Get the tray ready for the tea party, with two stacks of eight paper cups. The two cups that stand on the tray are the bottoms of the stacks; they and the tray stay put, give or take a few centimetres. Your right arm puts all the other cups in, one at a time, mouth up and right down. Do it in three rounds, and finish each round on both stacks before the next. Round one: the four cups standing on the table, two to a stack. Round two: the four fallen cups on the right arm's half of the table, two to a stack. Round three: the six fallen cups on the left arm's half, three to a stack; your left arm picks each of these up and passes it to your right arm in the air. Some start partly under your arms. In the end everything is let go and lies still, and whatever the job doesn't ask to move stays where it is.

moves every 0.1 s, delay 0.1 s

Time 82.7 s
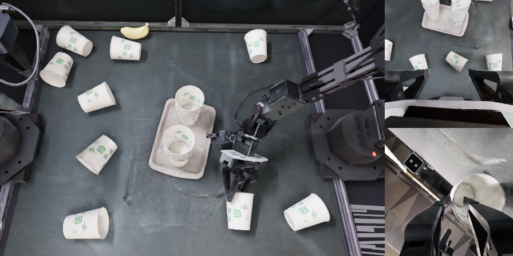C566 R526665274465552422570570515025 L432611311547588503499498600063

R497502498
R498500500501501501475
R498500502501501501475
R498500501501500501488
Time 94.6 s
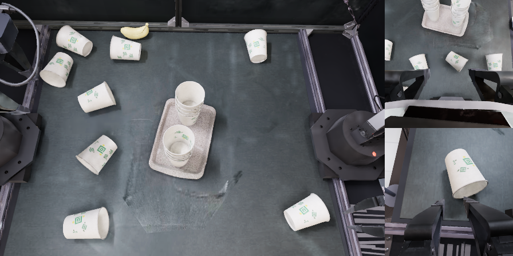C566 R592659262422561487481496598025 L432611311547588503499498600063

R500514507501493505500
R498513504500494504500
R497512503500495503500
R497510503500496503500
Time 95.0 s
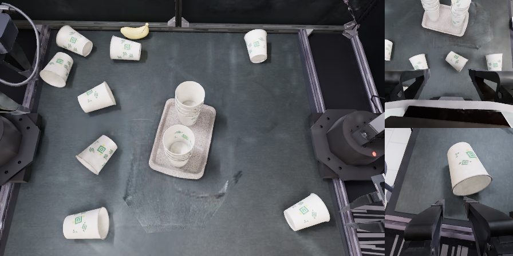C566 R593663262422559481475498597025 L432611311547588503499498600063

R497510504500496502500
R497510504500496502500
R497510504500496503500
R497507504501497503500
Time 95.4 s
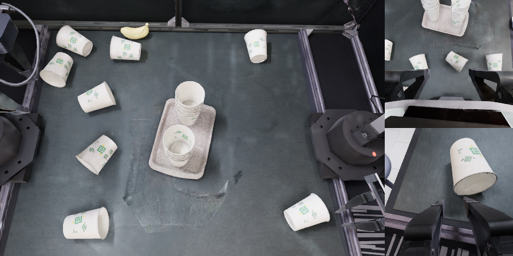C566 R592666262422558476471501596025 L432611311547588503499498600063

R498504504502498503500
R498502504502499502500
R498502505502499502500
R498502504
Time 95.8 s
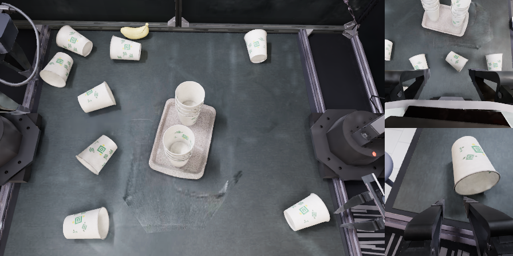C566 R592666262422558475470501596025 L432611311547588503499498600063

R497501504502500502500
R498501503
R498500503
R499500502
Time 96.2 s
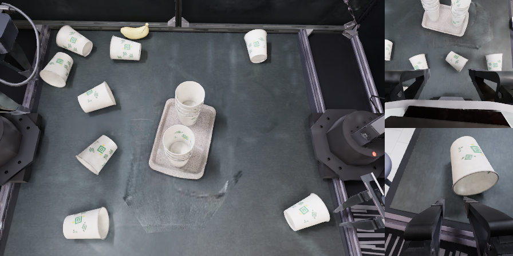C566 R592667263422557476470500595025 L432611311547588503499498600063

hold
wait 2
R490503502501502501500
R481506502501503501500
R476509499501503500500
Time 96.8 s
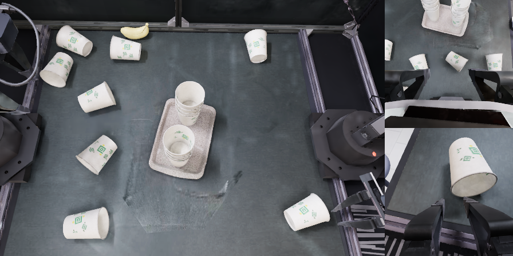C566 R589668263421556477471498596025 L432611311547588503499498600063

R476510496
R481509491500499499500
R486508489499497499500
R492505491499497499500
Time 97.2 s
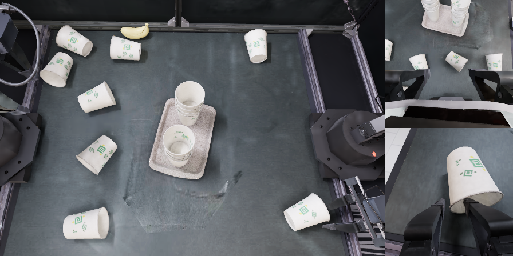C566 R582671261421557477471498596025 L432611311547588503499498600063

R496503496
R499501498499500499475
R499501500499500500475
R499500500499501500488
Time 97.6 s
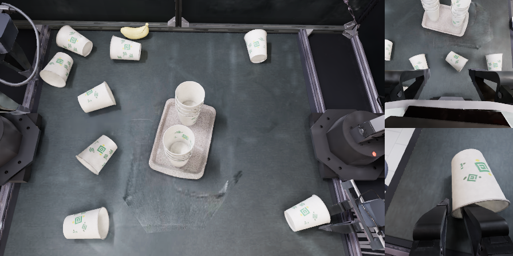C566 R582671260421557475469499595003 L432611311547588503499498600063

hold
hold
hold
R500494498498501499498
R500488497
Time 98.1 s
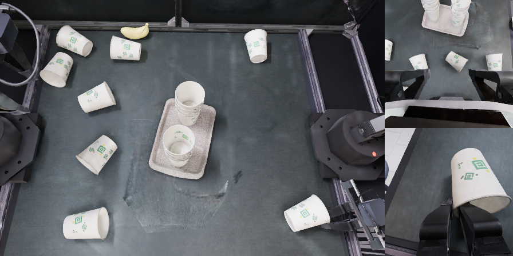C566 R582670260421557476470500595003 L432611311547588503499498600063

R498478495498501498498
R496469494498501498498
R486467495503503495498
R478468496507504493498
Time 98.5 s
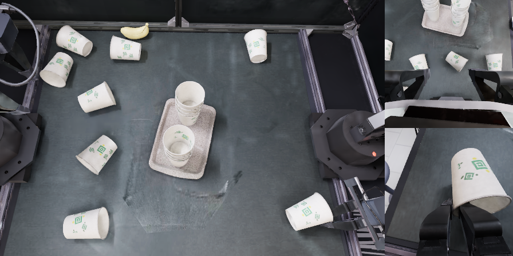C566 R580663260423560478471497596003 L432611311547588503499498600063

R471471498511503491498
R470472496512500490498
R468472497513498489498
R467470497512497489498
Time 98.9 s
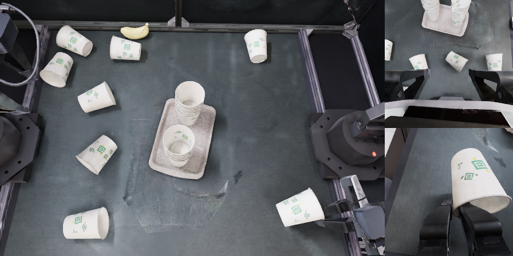C566 R569655262430571492470481593003 L432611311547588503499498600063

R465469499512496488498
R463468500511496487498
R461467503511496486498
R461468506511495486498
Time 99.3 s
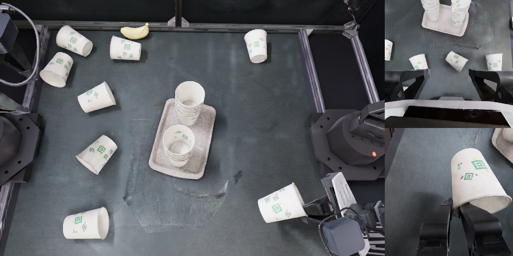C566 R555646265445583506458467585003 L432611311547588503499498600063

R462470508509495487498
R464471509508495487498
R471475506506496490498
R471476508505495491498
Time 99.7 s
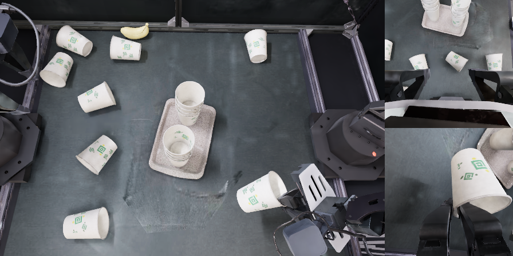C566 R546640270458590515449463578003 L432611311547588503499498600063

R468474509505494491498
R469475509505494492498
R468474512505494491498
R468474512506493490498
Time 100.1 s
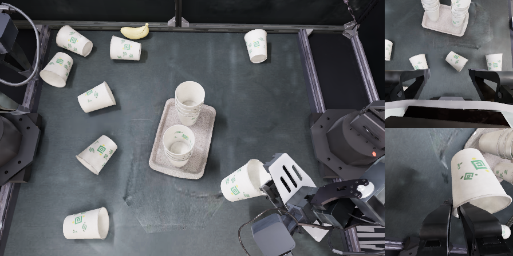C566 R537634275470593521437464569003 L432611311547588503499498600063

R469474512505494491498
R468474515505494491498
R468474517505493491498
R470477516505494492498
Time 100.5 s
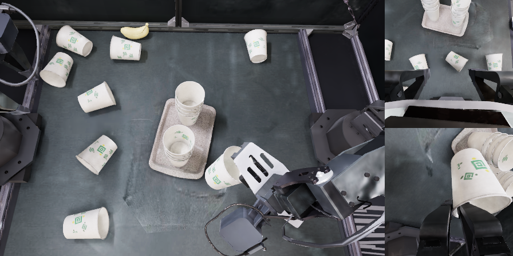C566 R527629282483594529427469560003 L432611311547588503499498600063

R469478518505493491498
R467479520505492490498
R470481520505494491498
R471485520504494492498
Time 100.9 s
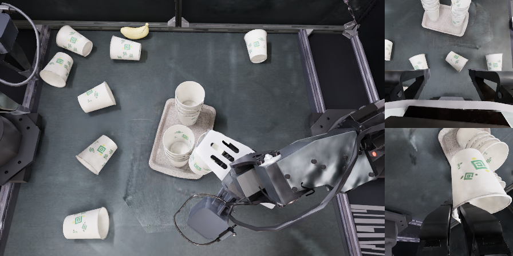C566 R518625290495593535418476552003 L432611311547588503499498600063

R473487518504494493498
R476489517504495494498
R480488514503496496498
R485489508501497499498
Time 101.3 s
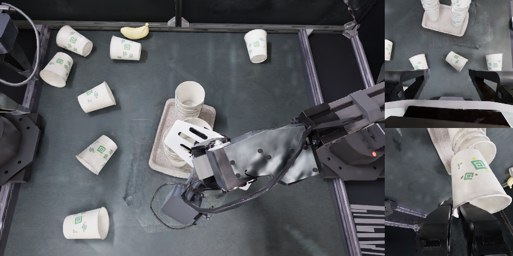C566 R511625296505591541412484545003 L432611311547588503499498600063

R489489506501496499498
R490490506501495499498
R491491507501496498498
R491491507501497499498
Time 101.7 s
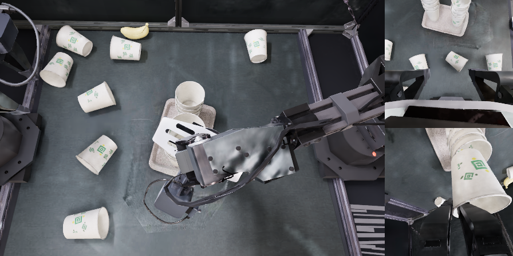C566 R509625299509589544410488541003 L432611311547588503499498600063

R492490506501497499498
R491490506501496499498
R492489505501496499498
R493489504500497500498
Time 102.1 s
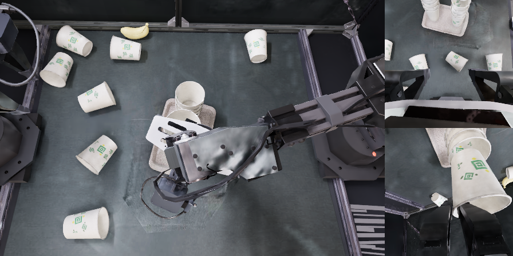C566 R507625302513587547408493538003 L432611311547588503499498600063

R495489502
R495489500499499504498
R496489499499498504498
R496488498499499504498
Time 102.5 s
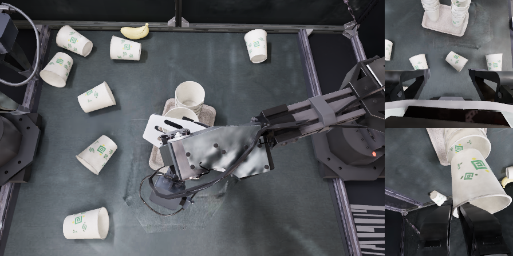C566 R507625303513587547408494538003 L432611311547588503499498600063

R496489499499499504498
R496489498499499504498
R497490499499499503498
R499491499
R499493499
